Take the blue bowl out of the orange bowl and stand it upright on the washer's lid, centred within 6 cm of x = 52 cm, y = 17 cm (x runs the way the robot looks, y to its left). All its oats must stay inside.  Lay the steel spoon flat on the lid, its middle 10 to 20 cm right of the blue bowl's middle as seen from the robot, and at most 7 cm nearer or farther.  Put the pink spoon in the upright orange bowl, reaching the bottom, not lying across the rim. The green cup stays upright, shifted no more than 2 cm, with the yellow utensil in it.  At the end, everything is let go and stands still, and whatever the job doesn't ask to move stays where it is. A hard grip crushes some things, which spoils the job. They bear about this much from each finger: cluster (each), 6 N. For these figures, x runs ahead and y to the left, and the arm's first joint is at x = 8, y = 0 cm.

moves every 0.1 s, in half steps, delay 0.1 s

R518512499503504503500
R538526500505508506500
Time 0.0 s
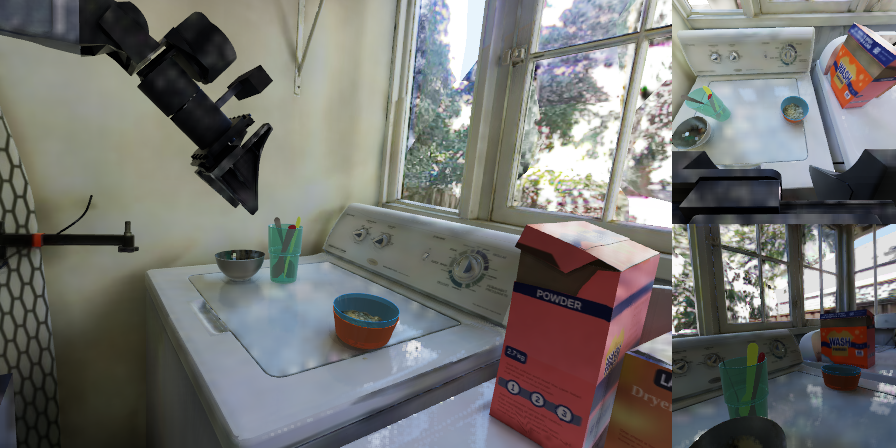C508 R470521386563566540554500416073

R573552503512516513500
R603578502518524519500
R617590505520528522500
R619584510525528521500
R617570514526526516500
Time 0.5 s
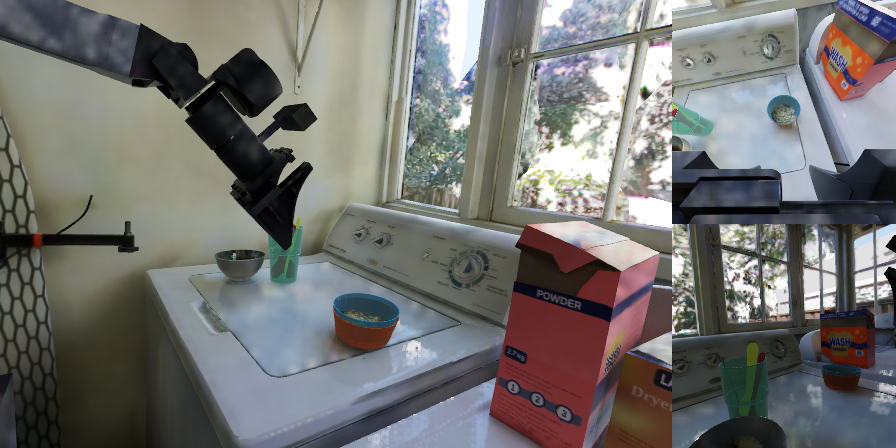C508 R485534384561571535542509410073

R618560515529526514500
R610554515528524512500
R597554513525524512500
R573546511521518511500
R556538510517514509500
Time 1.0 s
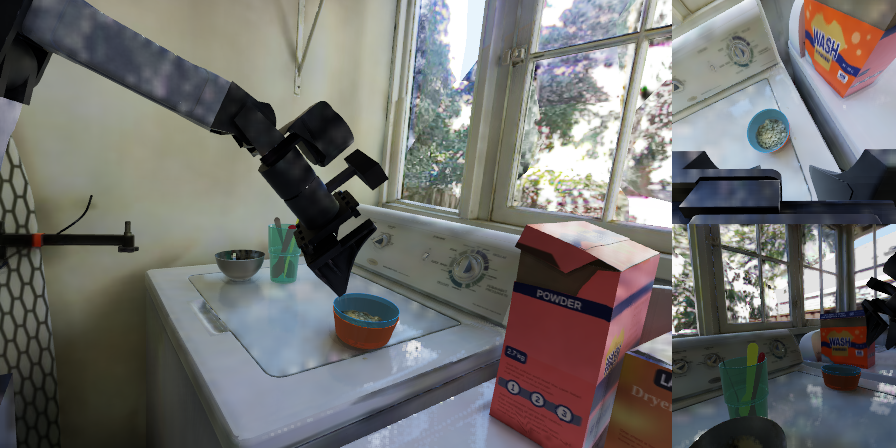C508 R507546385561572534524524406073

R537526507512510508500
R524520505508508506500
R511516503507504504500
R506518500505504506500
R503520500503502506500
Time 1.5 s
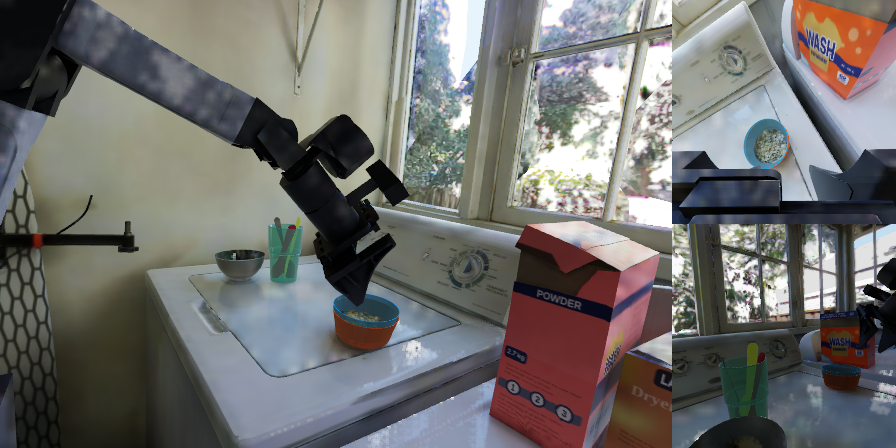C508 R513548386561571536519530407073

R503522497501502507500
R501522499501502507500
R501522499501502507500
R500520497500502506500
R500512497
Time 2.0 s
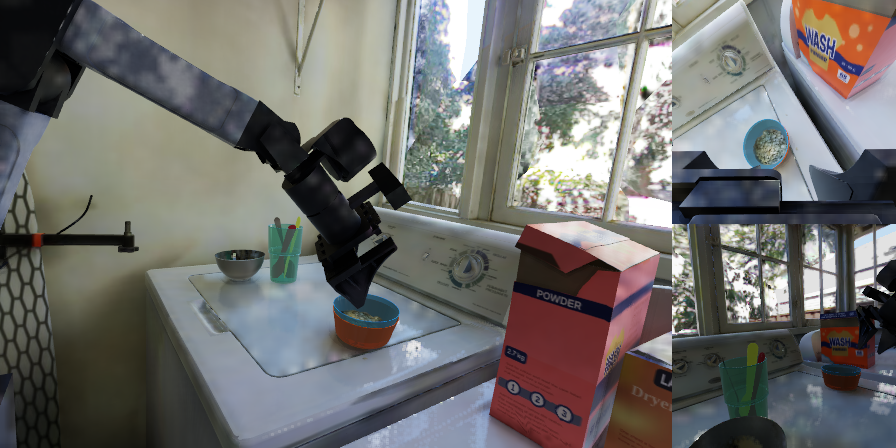C508 R513550386561571536518531407073

R499504499
hold
hold
R515514510
R533528521501500501500
R546540528
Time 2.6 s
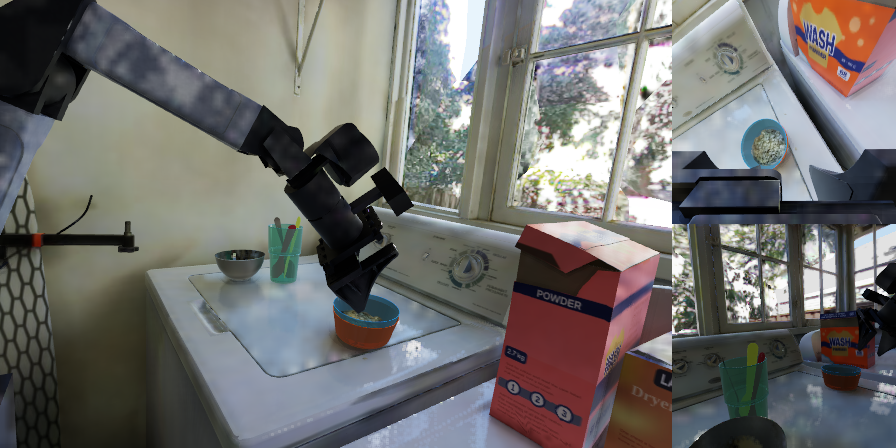C508 R514551386560572535517531407073

R541544530
R532532525
R526520519
R522512521502498493500
R518512519502498493500
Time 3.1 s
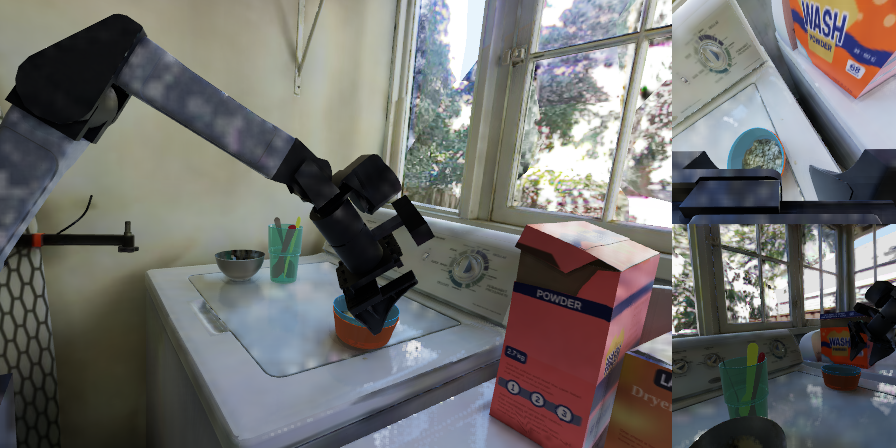C508 R521560389558573535515532407073

R512510516502498496500
R509512516
R508512517
R508512517
R508512517
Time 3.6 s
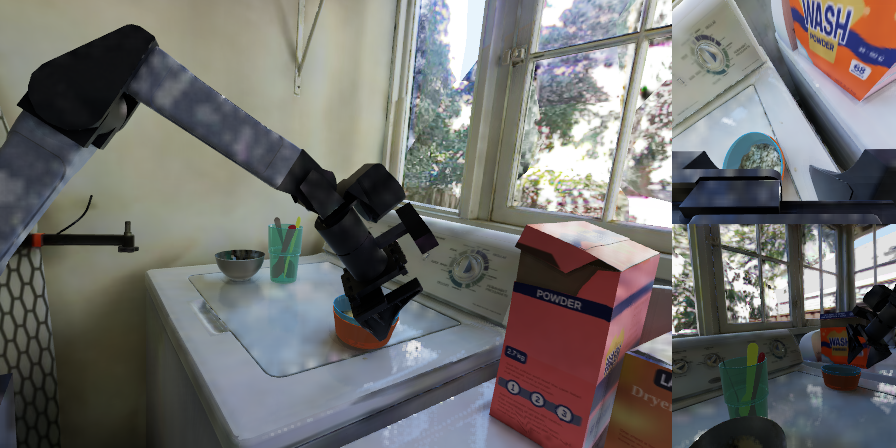C508 R523563390559573535515532407073

R508512517
R505508517
R504502516
R502498514
R501498513
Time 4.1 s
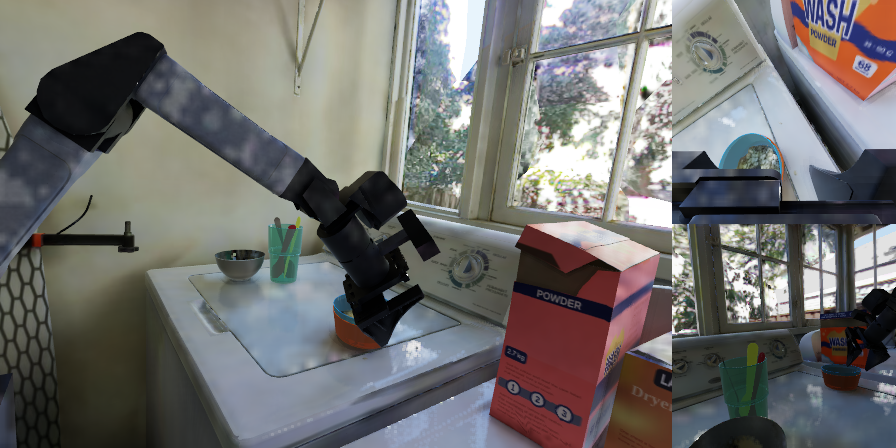C508 R524565390559573535516533407073

R501498513
R501498513
R500500511
R501500507
hold
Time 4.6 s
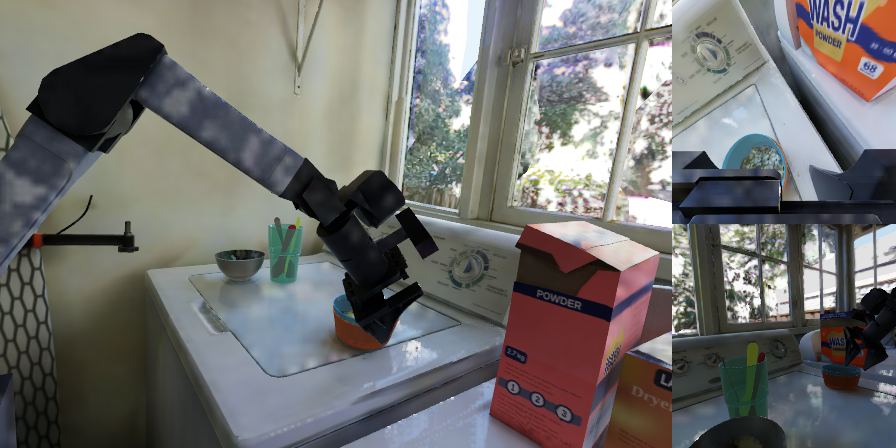C508 R524565392559572536517533407073

hold
hold
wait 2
R500500497499500499460
R500500497499500499460
R500500497499500499460
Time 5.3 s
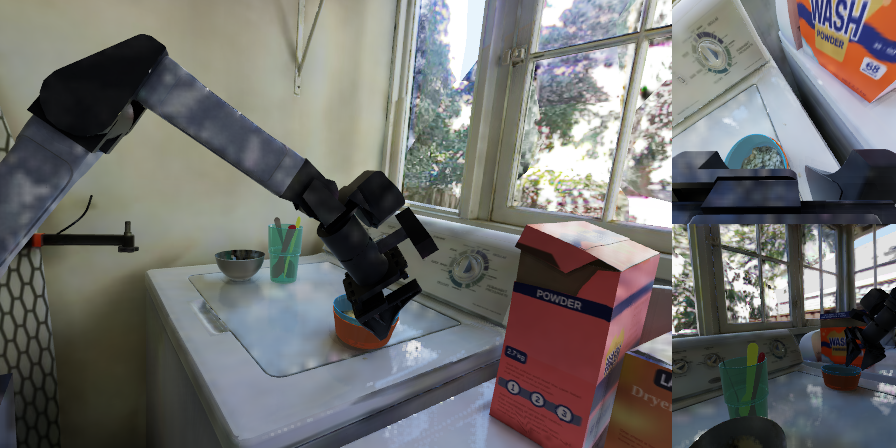C508 R524565392560572536517533407050

R499502496500500500461
R497502497500500500483
R497502497
hold
R496502498
hold
R496502498
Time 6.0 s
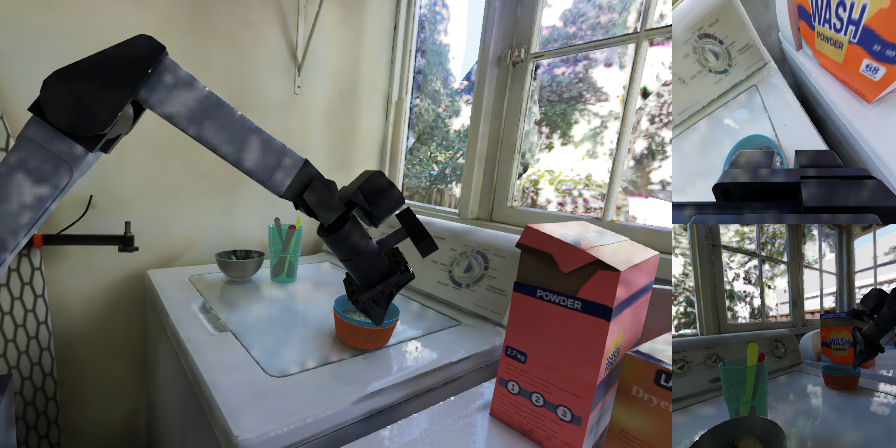C508 R525564392560571536517533407001

R496502498
R496502498
R496502498
R496502498
R494502500
R494502500
R496502498
R496502498
R496502498
R496502498
R496502498
R494500500
R494500500
R496502498
R496502498
R496502498
R496500498
R496500498
R496502498
R496500498
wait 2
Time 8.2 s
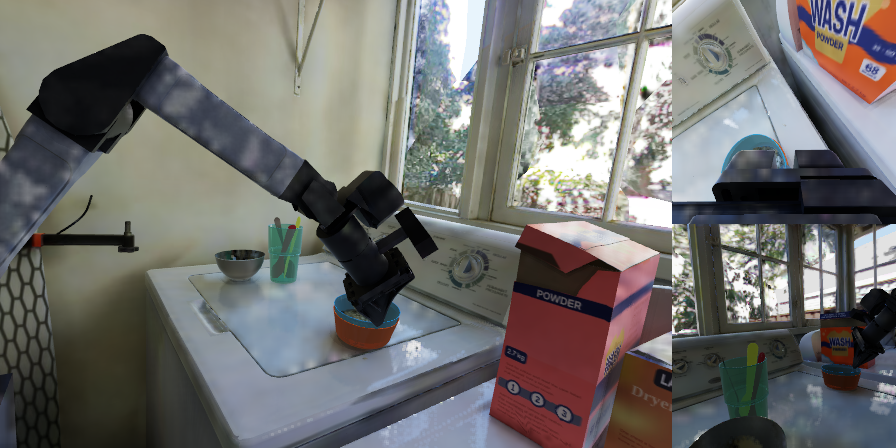C508 R525565392560571536517533407001

R499486501
R499470501
R501466501
R508462503
R515438505502500493499
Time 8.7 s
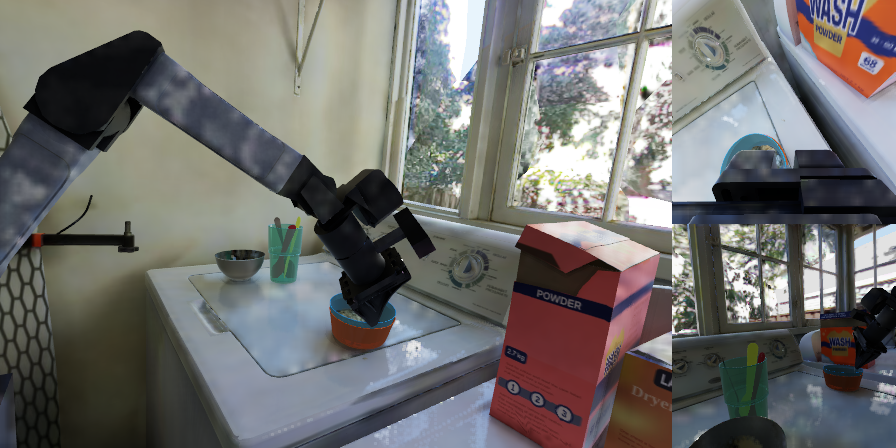C508 R522565391557574535516532407001

R520416506503500492499
R524396508505500487499
R529380511506500483499
R532390511506500480499
R532406511506500480499
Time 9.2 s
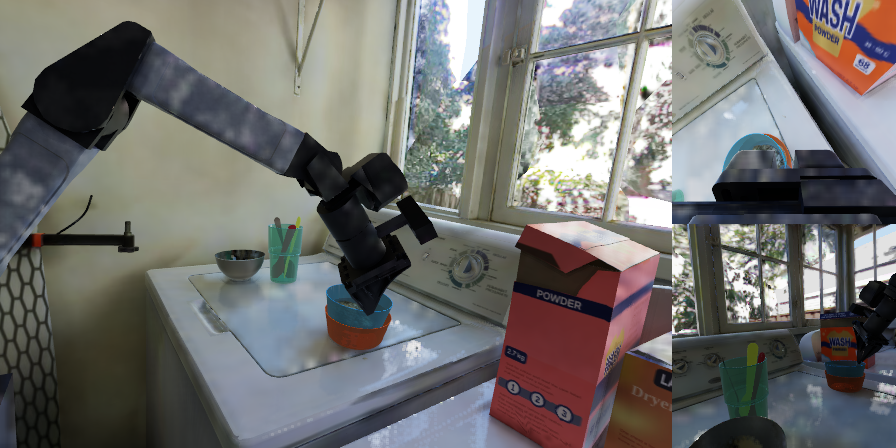C508 R520558391553577534514531406001

R529428511506500480499
R528444509505500482499
R531446510506500480499
R534444510506500480499
R535444511508500479499
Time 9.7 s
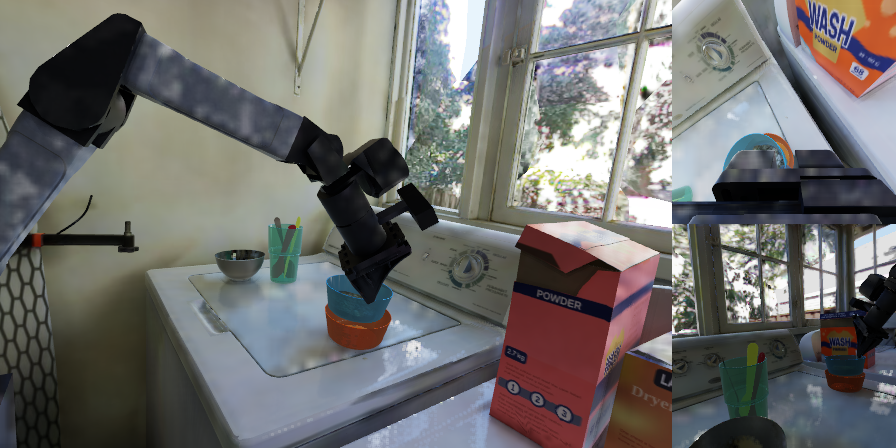C508 R520555391553578534514531406001

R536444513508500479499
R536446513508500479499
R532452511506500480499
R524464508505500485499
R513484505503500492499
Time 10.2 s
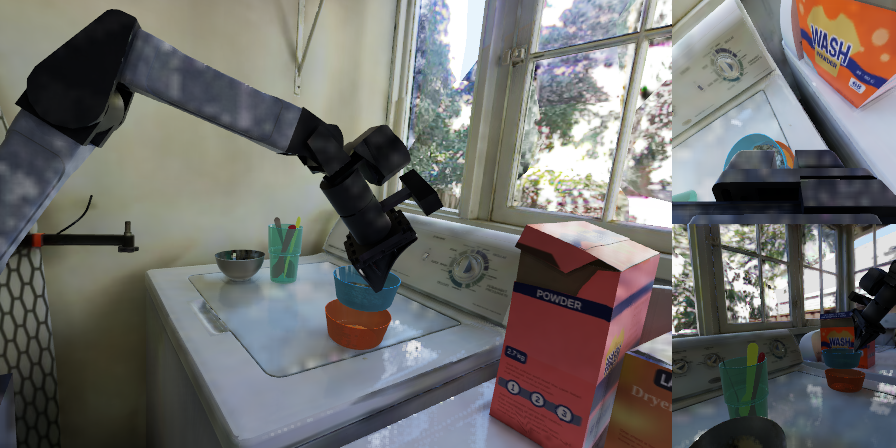C508 R523550392557574535516532407001

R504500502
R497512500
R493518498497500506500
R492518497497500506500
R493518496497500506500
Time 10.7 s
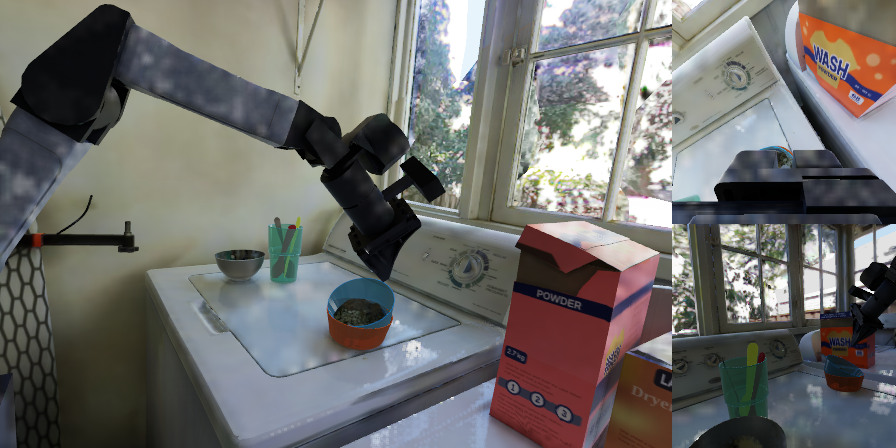C508 R525546393562570537518533407000

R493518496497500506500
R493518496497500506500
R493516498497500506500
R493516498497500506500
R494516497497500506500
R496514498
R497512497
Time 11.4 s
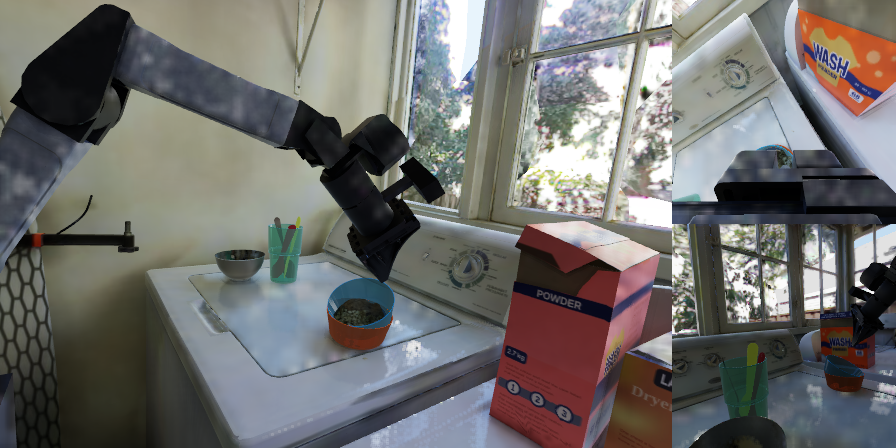C508 R525546392561570537518533407000

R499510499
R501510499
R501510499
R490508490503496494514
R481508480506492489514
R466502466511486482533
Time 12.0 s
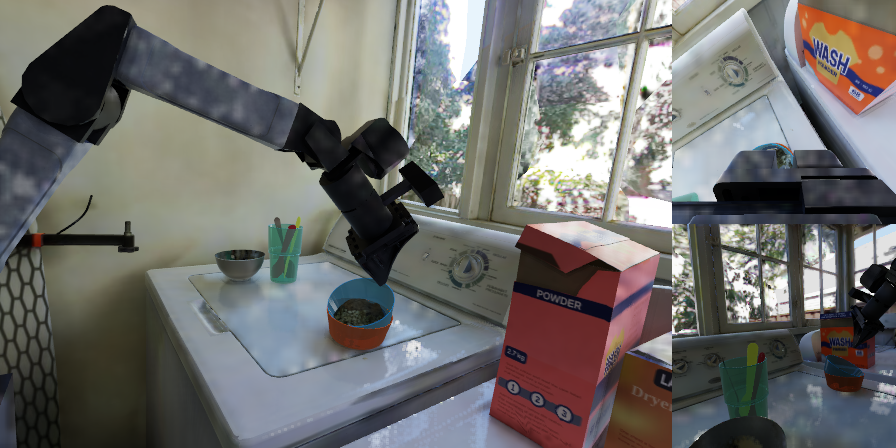C508 R523550392559572536518532407009

R469468461517480471517
R479432457523478454535
R484416460527474444520
R487422471526474446527
R489432480523474451511
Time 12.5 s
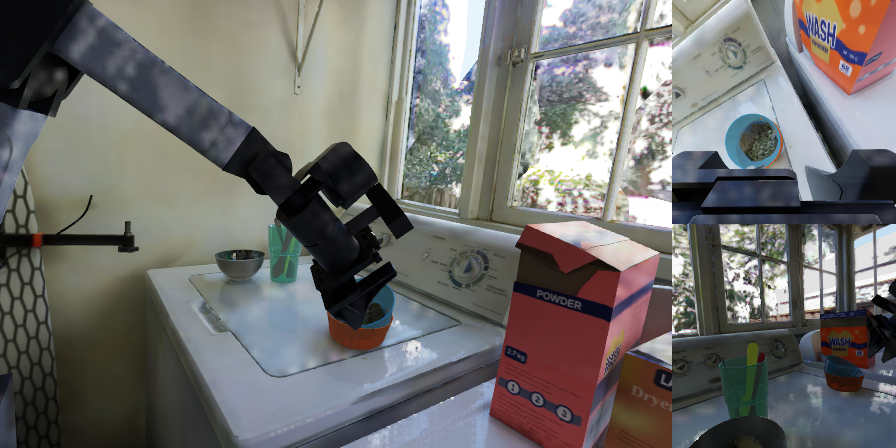C508 R512556381560566546528536411062

R500440494517478460511
R503446503511482468500
R507446507509488475500
R505450509508492479500
R504454504506494483500
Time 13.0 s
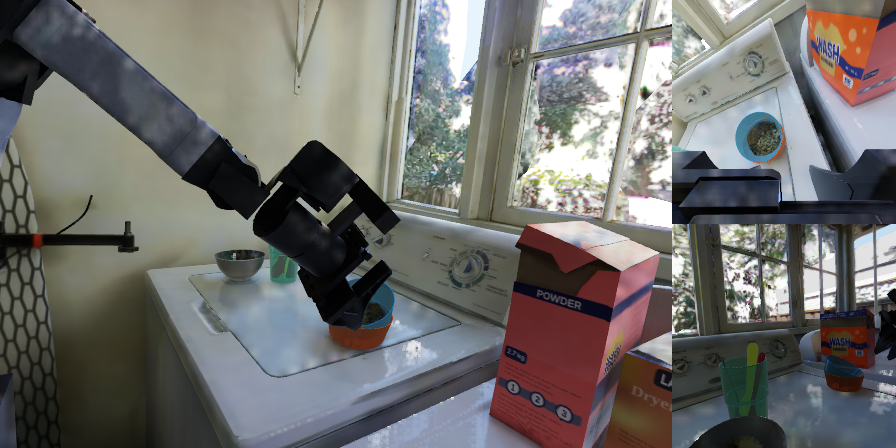C508 R510553378563554555540538417074

R501458501505496485500
R503462500505498487500
R501462499505498487500
R503466500505498487500
R503478500503498492500
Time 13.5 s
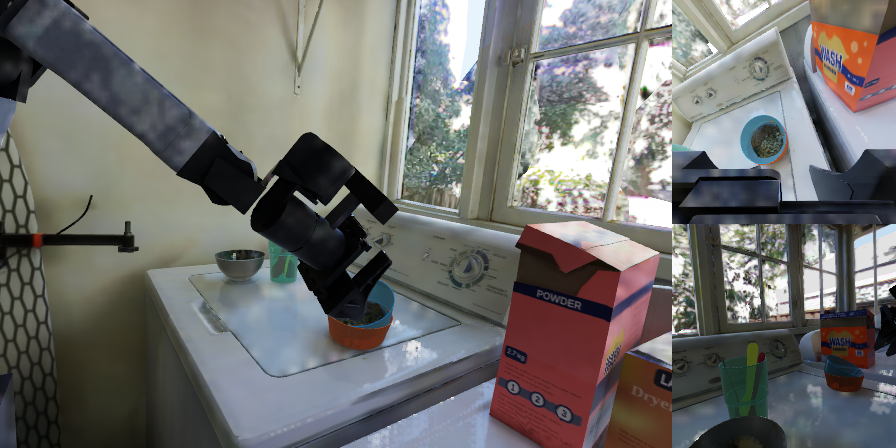C508 R510549379565550557543538418074

R501494501
R499504501
R497508500
R499508499
R499508499
R499506499
R499506499
R499506499
R499506499
R499506499
R499506499
R497506500
R499506501
R499506501
R499506501
R499506501
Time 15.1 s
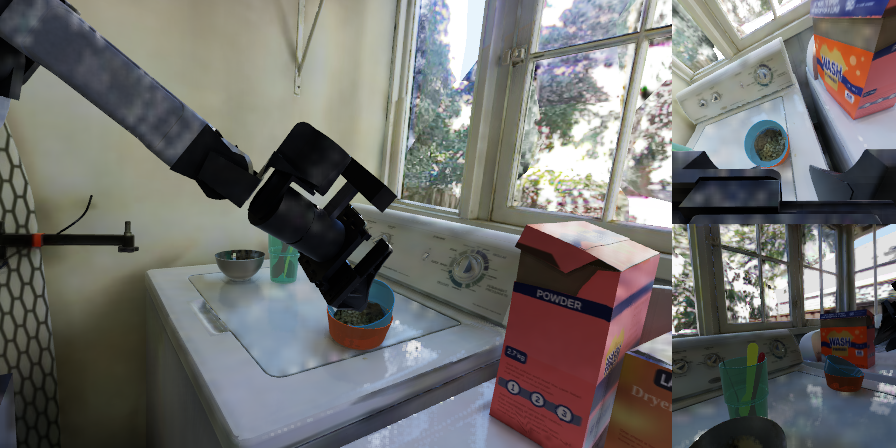C508 R511547379566548558545537419074

R500504500
R518516516504494496494
R536530535510486490494
R554538549515478484490
R563528556519474477500
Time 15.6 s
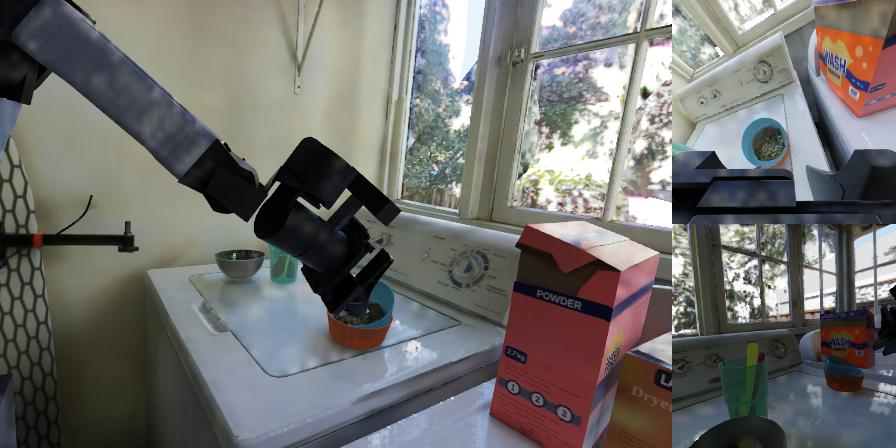C508 R512553380563548561547539421065

R569500559521476470490
R572474556521478464500
R565460552520482465500
R554464549517486471500
R540472542512490478500
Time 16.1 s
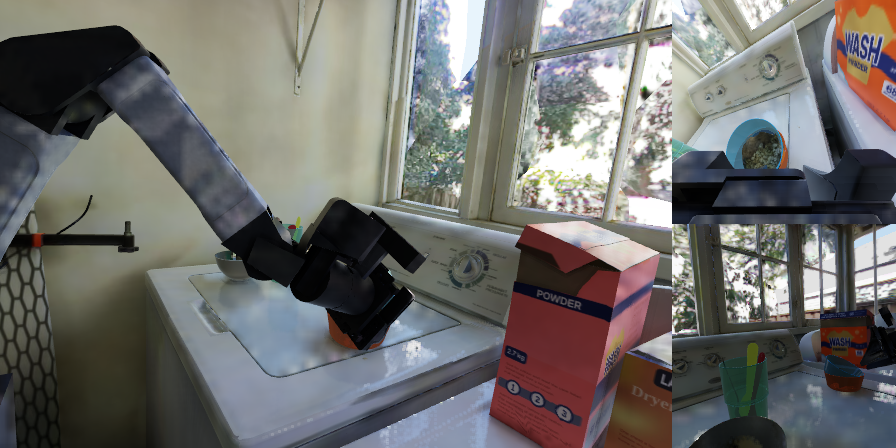C508 R521563387558538572558542430054

R531480536509492483500
R526480528509494486500
R525480523508496488500
R523480522506498489500
R525482523506498489500
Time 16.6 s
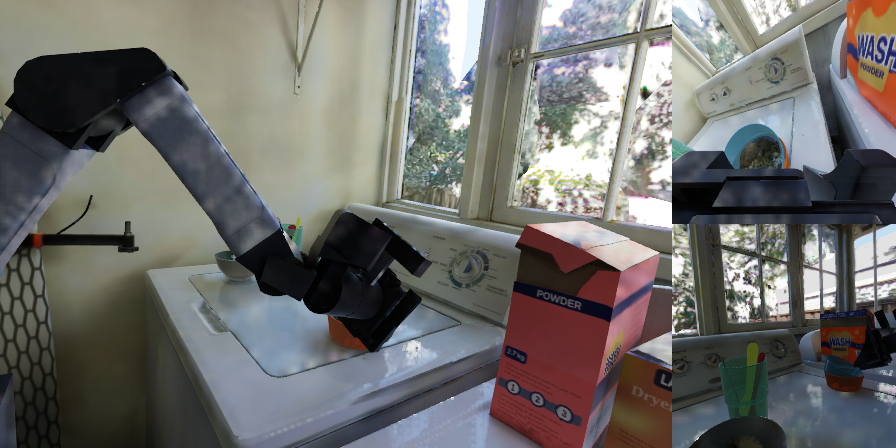C508 R524564391557534575562542433054

R523484525505498490500
R523488525505498490500
R520484522505500490500
R519480518505500490500
R519476515505500490500
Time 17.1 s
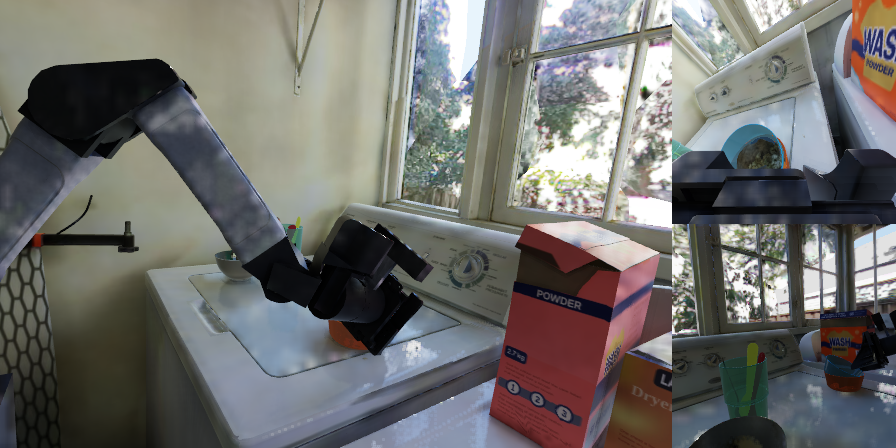C508 R525566393557533575563542434054

R519476512505502490500
R519476512505502490500
R519478512503502492500
R517480509503500492500
R511486506
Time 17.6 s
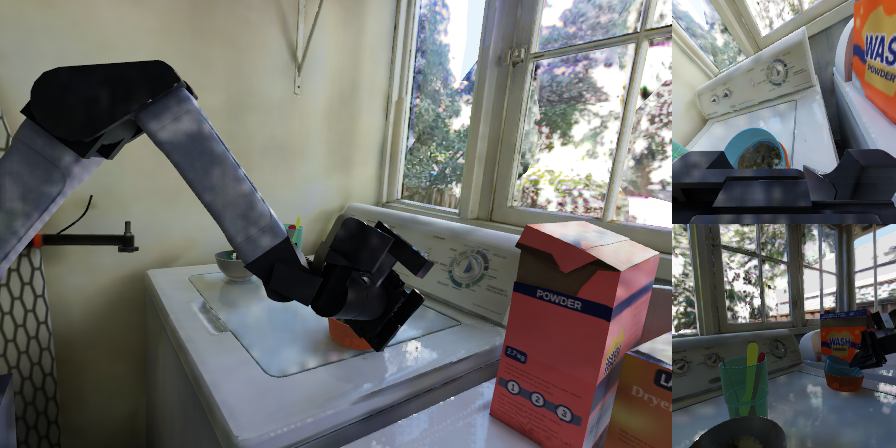C508 R526564394557531576564541435054

R506494500
hold
R500504500
R499504499
hold
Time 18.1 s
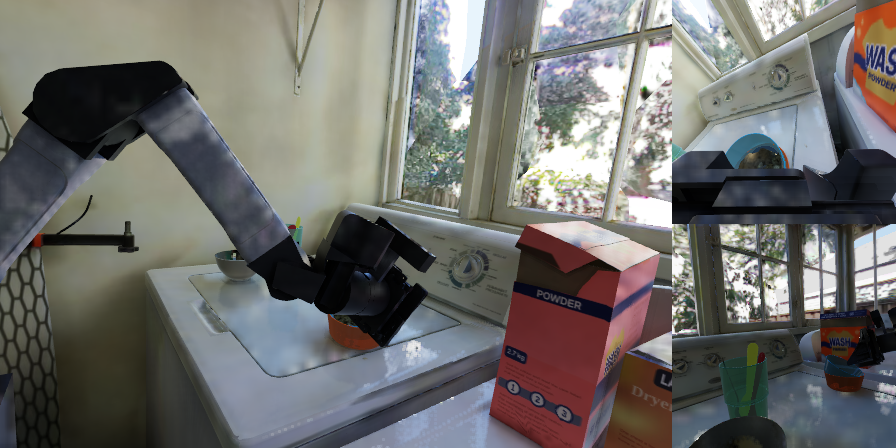C508 R527563394558529576565540435054

hold
hold
R500500500499500501460
R500502500499500501460
R500502500499500501460
R499502499500500503480
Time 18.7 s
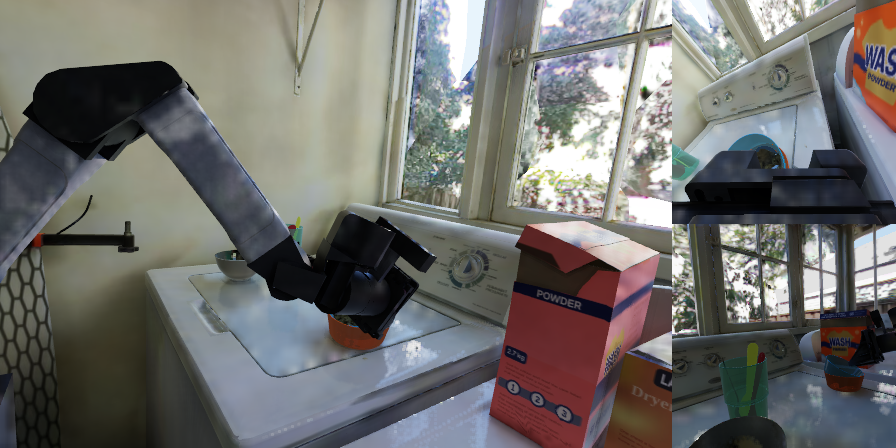C508 R527563394558529576565540435011

hold
hold
R497504500
hold
hold
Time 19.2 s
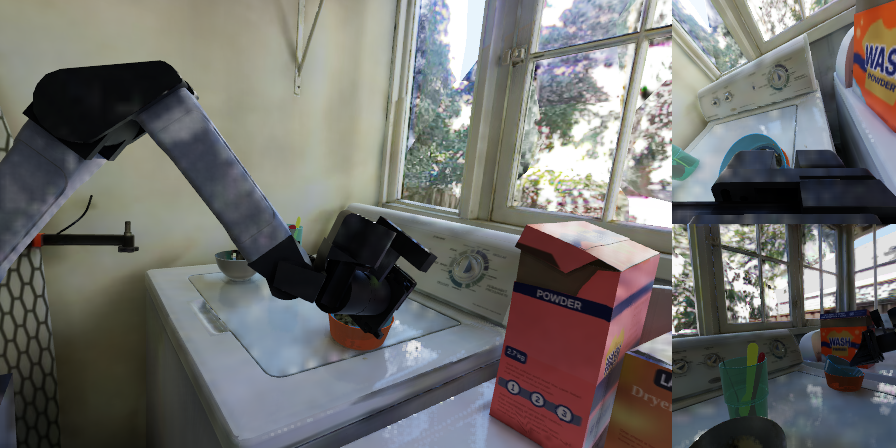C508 R527563394558529576565540435002

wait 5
R499486499
R500472500497500503499
R499460499488500505499
R499446499480500508499
R499436499471500508499
R497428497469500507499
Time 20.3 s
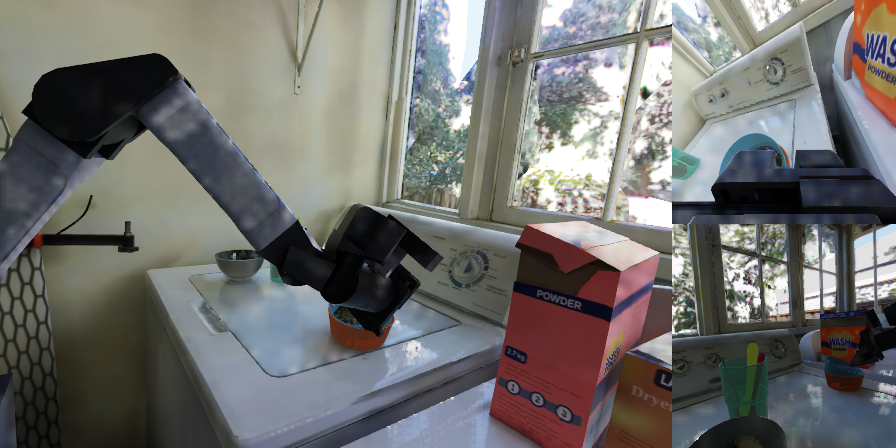C508 R527563394555538574561542433002

R496426498467500506499
R492432494466500507499
R489438491464500509499
R488444490464500511499
R489452488466500510499
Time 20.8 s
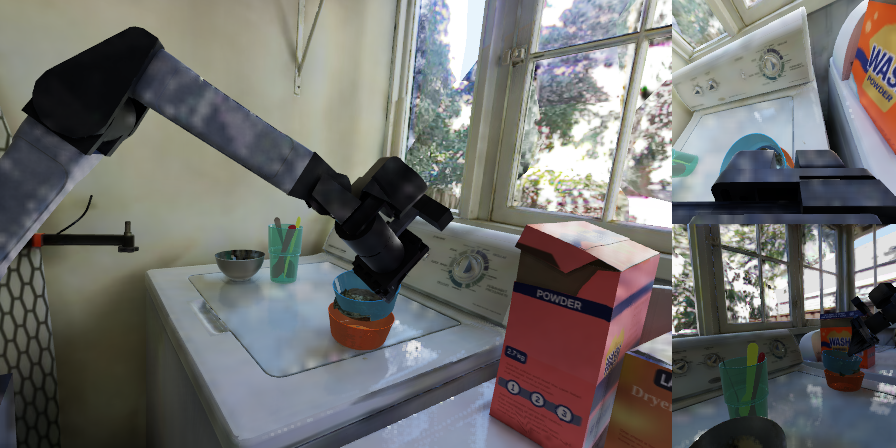C508 R528553395551556565558533426002

R489468488468500513499
R486498488474500513499
R483520488478500515499
R483526488485498511499
R490516493491498505499
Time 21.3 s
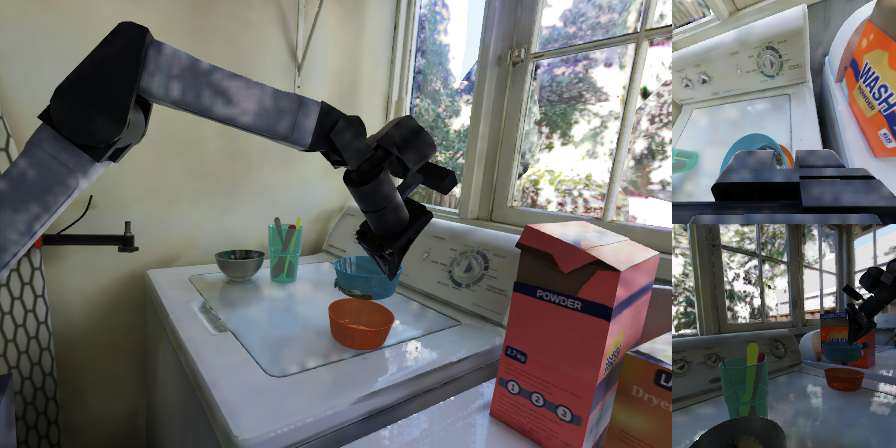C508 R527546394548568556556525421002

hold
R507490502499498493499
R511488503499498493499
R510488505500498492499
R510488505502498493499
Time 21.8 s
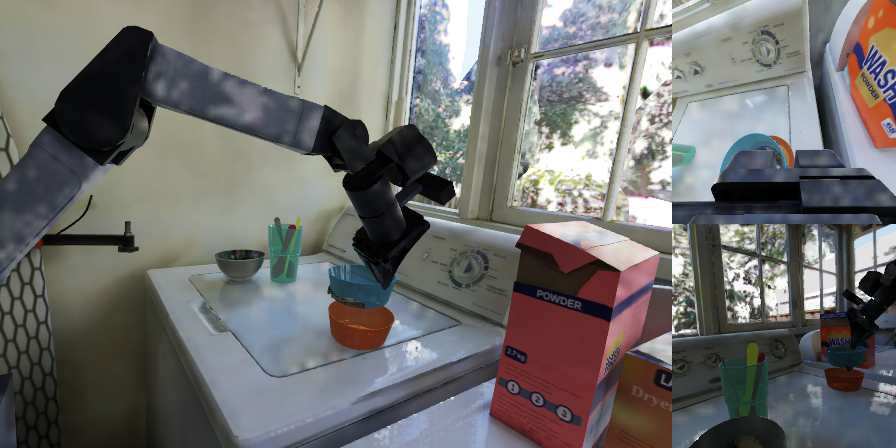C508 R526548393545571554556525421002

R507492504
R506494503
R504494504
R503494503
R500496503
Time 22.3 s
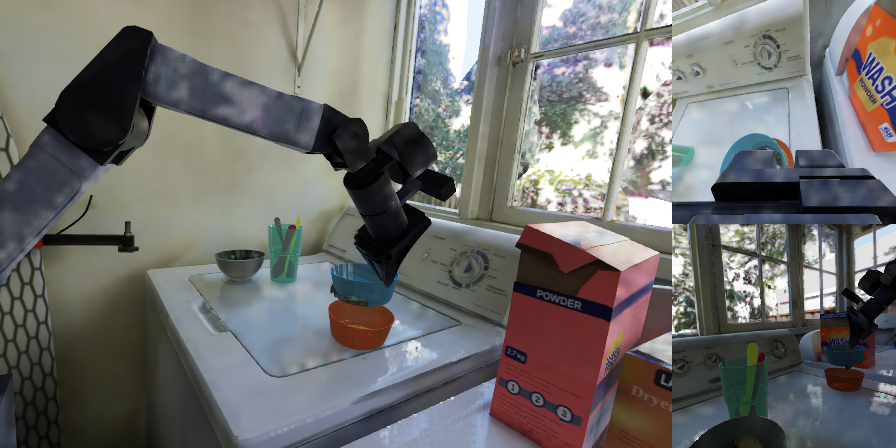C508 R527548393547570554557523421002

hold
hold
hold
hold
hold
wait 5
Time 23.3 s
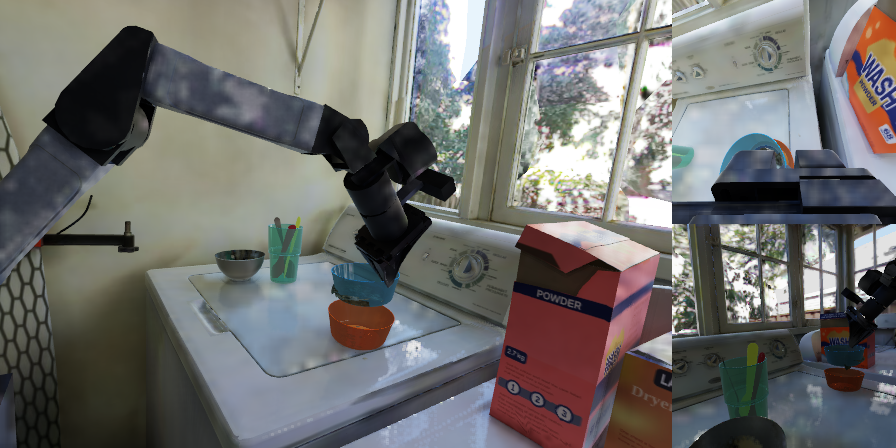C508 R527548393547570554557523421002

R500496500
R500496500
R500496500
R490474504
R481454509500498500499
R448448529500492500499
R421442547500486497499
R396454561503482494499
R387474567503480494499
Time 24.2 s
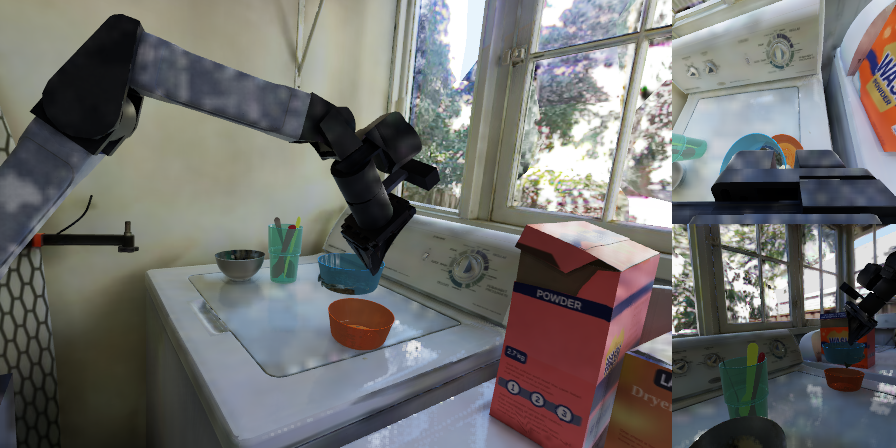C508 R518543399543570557561524424002

R397502563503482494499
R410518559503484494499
R423532553503488494499
R432536550504490493499
R440538547505492490499
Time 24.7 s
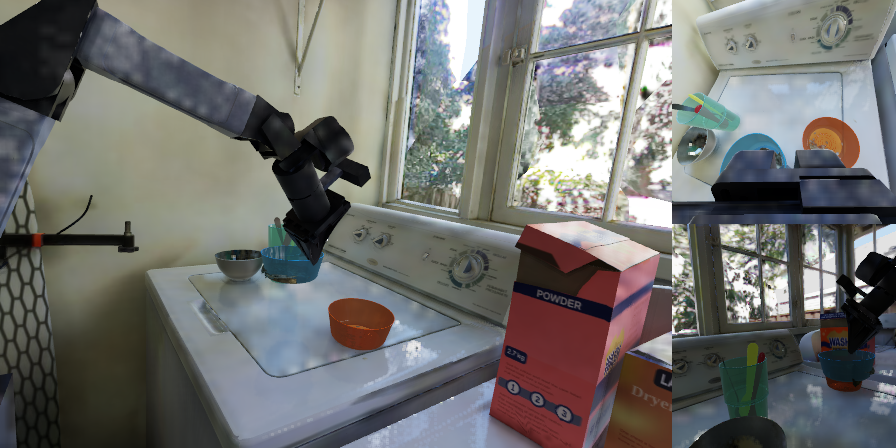C508 R493547411532570563572525435002

R446540548505494487499
R457538542505496487499
R468534538506498489499
R491530528506502489499
R505528520506506489499
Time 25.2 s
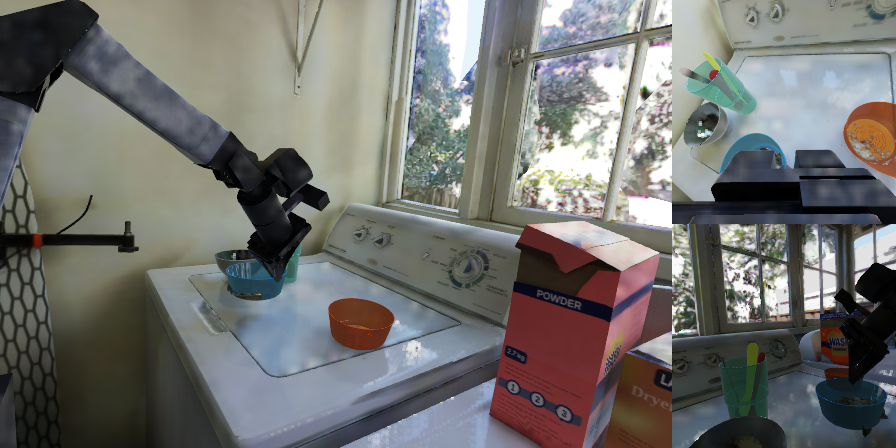C508 R477559419526570566578525443002

R516528515505506490499
R521534511503506492499
R519532509502506493499
R515536505500506497499
R511534500497506500499
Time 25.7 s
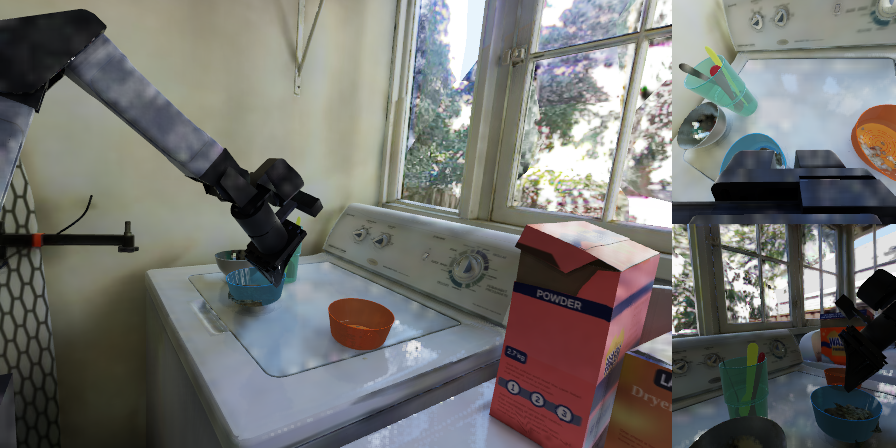C508 R478562422530566569580523444002

R510530499496506501499
R510528499496506504499
R509528497496506504499
R509528497496506504499
R506522497496506501499
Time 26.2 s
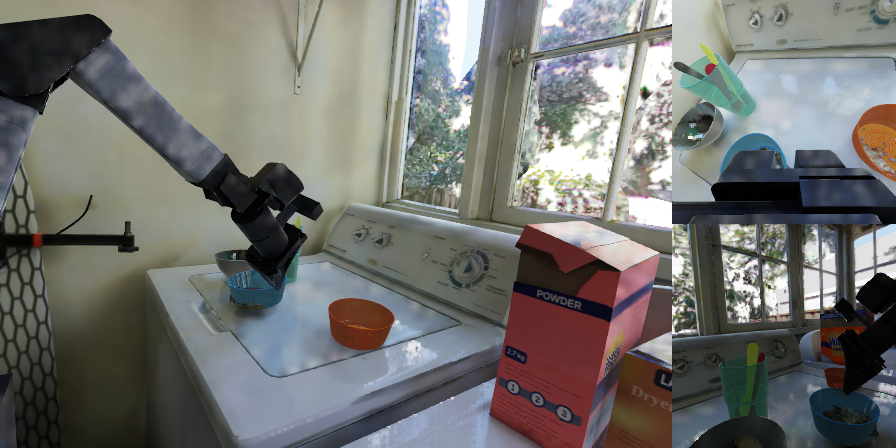C508 R478564422530566569579523443002

R506510497
R506502500
hold
hold
R499504499
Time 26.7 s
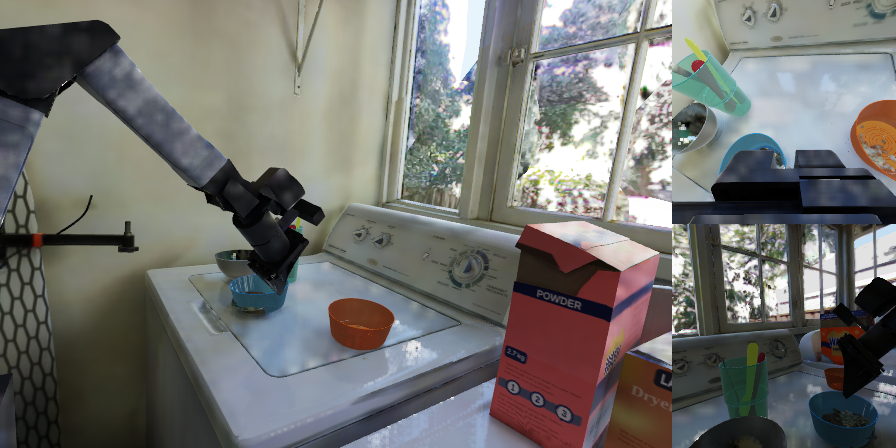C508 R479565422532567567578522441002

R499504499
R499504499
R497504500
R499504499
R496502498
R496502498
hold
R497502497
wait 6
R496502498500500503523
R499502499500500503523
R497502500500498503519
hold
R501496501
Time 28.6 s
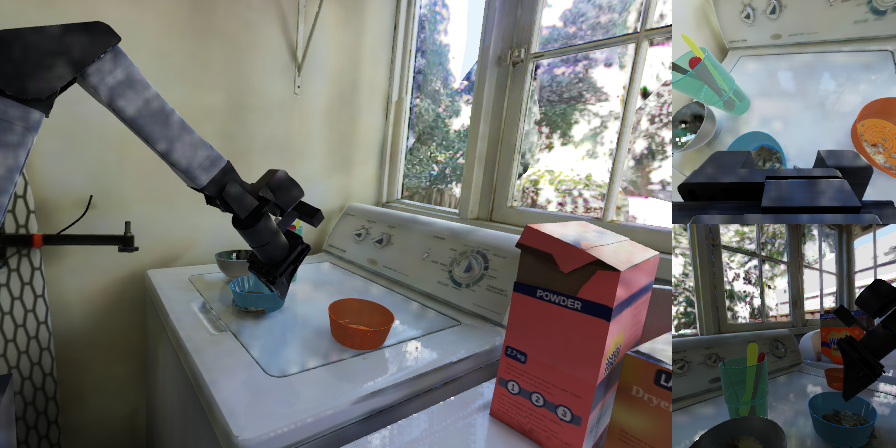C508 R479566422532567567578522441025

R501496501
R503496503
R503494503
R504494504
R504494504
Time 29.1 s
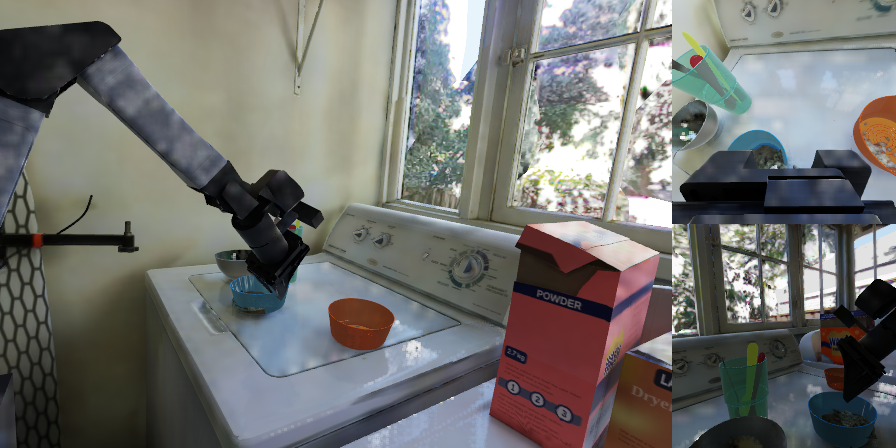C508 R478567422530567567578523442024

R504474499
R502454493502502496500
R493428510502500490507
R484404526503498483507
R478382564508498473519
